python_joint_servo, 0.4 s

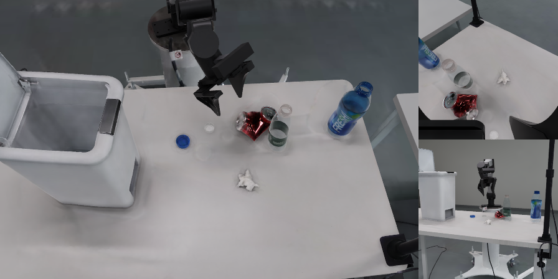R joints -8 107 94 -36 -25 -23, 476 -12 180, 66 33 -68, 42 -91 -4, 74. Camera 902 -218 870, -44 16 -88, 33 94 1
arm.servo_j([-0.142, 1.860, 1.646, -0.632, -0.431, -0.395])
arm.gripper.move(0.074)

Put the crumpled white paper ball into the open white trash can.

arm.servo_j([-0.226, 2.124, 1.801, -0.535, -0.694, -0.606])
